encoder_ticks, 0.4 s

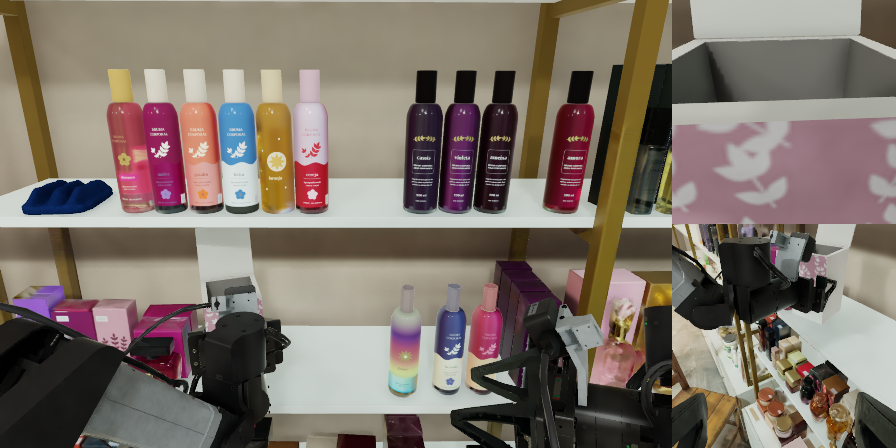R joints -16 51 47 -32 -73 -34, 240 -150 197, 49 86 -17, 87 -50 -2, 73. L joints -24 105 54 49 -40 -2, 492 146 122, 96 27 -3, 27 -96 0, 83. Camera -124 -7 498, 95 -1 -32, -1 -100 0
1866,2631,2578,1685,1216,1658,73,1771,3240,2662,2601,1592,2029,83

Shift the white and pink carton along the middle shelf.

1866,2631,2578,1688,1216,1658,74,1786,3282,2685,2590,1609,2018,70
